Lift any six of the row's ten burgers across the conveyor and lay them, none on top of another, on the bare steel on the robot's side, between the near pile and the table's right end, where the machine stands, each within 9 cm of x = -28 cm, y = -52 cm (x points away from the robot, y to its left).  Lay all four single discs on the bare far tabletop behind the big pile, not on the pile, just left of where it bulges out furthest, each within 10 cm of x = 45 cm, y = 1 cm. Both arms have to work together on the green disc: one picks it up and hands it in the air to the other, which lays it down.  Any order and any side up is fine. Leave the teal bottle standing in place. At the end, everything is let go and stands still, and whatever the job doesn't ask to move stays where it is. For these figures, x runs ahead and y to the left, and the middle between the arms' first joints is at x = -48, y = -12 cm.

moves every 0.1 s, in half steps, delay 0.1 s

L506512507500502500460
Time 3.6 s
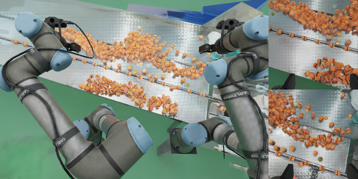C562 R601649385502587549600499499088 L421650387500588548600502496088

L509522514497502501460
L524554533495508502460
L533574547490510503472
L545604565486518503487
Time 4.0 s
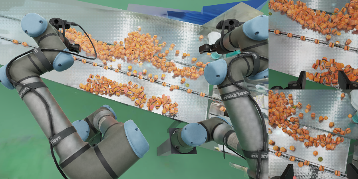C562 R601649385502587549600499499088 L424656391501589546600503493052

L549614573483522506500
L554624577480528507500
L554622575477530508500
L554622575476532508500
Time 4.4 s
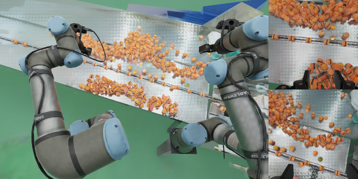C562 R601649385502587549600499499088 L433677404504593536597505478044

L552622574475532509500
L552618576477532508500
L554618577477532508500
L554618577477530508500
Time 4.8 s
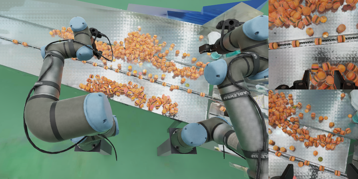C562 R601649385502587549600499499088 L442699417504598520591505458044

L554620577477530508500
L552620576480526507500
L552622576483526506500
L541614561487518506500
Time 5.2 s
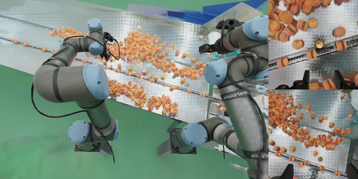C562 R601649385502587549600499499088 L452721431502600506581502442044

L530606544490514505500
L514576520495506502500
L506552511
L499522502
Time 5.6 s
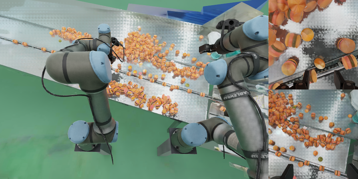C562 R601649385502587549600499499088 L457738438500600500577500436044

L500512500
hold
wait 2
L501516503
L501530503
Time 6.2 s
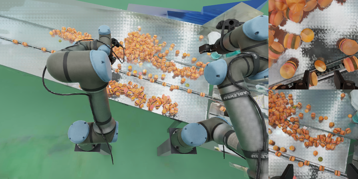C562 R601649385502587549600499499088 L457741438500600500577500436044

L502544501
L501548498
L501542498
L500532500
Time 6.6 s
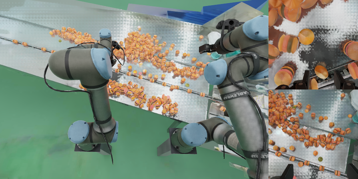C562 R601649385502587549600499499088 L457748439500600500577500436044

L500516500500500500460
L500508500500500500460
L500502500500500500460
L500500500500500500471
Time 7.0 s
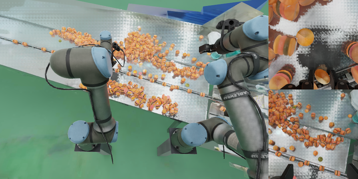C562 R601649385502587549600499499088 L457751439500600500577500436028

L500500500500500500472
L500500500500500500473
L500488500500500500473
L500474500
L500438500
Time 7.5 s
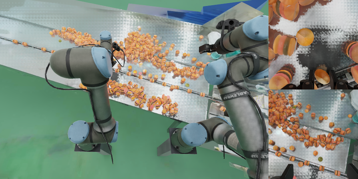C562 R601649385502587549600499499088 L457750438500600500577500436028

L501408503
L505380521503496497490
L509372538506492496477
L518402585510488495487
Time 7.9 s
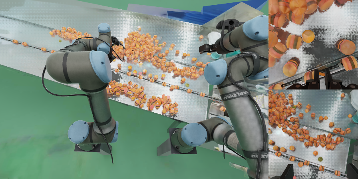C562 R601649385502587549600499499088 L457734440501600500577500437008

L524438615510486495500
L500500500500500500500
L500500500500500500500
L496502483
